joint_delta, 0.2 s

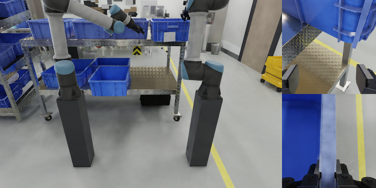R joints -189 -80 82 -126 -85 -8, 699 -438 648, 57 0 -82, 0 -100 0, 10. L joints -244 -88 112 -168 -83 -5, 428 -10 584, 46 -66 -59, -82 -57 0, 60. Camera -1045 -3 758, 89 -1 -45, -1 -100 0

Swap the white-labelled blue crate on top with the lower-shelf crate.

R500500500500500500490 L528501389603397574501
